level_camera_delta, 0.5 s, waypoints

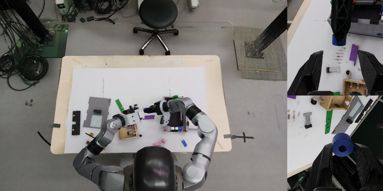R 28 974 240, -78 63 2, -56 -68 -48, 25. L -11 946 214, 69 57 44, 31 32 -89, 45. Camera 1115, 1 95 31, 100 -1 0

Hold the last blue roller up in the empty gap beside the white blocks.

R501498503501500499475 L507497505502501501501
